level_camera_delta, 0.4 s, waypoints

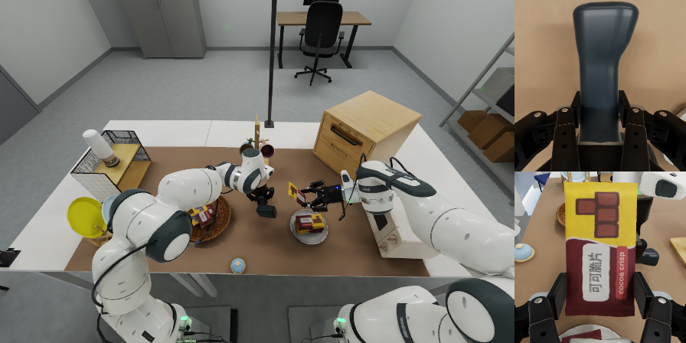R 189 755 495, -91 40 12, 13 0 99, 66. L 18 914 579, 14 99 -4, 99 -14 6, 42. Camera 964, -1 76 65, 100 1 0

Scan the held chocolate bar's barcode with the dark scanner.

R500500500500500500460 L539449512488499461460
